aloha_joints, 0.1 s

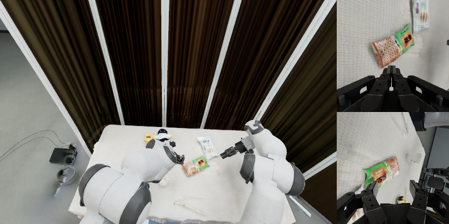R joints -15 39 -11 -93 44 83 69, 539 -308 150, -27 81 -53, -28 46 84, 56. L joints -9 4 -17 -141 -70 154 -16, 461 -18 161, 15 -56 -82, 8 -82 57, 1. Camera -45 60 1150, 70 3 -72, 6 -100 3
[-0.153, 0.075, -0.303, -2.467, -1.218, 2.681, -0.283, 0.02, -0.269, 0.676, -0.184, -1.632, 0.771, 1.450, 1.197, 0.66]

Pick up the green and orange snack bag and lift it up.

[-0.182, 0.243, -0.345, -2.367, -1.475, 2.803, -0.236, 0.00, -0.324, 0.844, -0.151, -1.486, 0.879, 1.376, 1.319, 0.66]
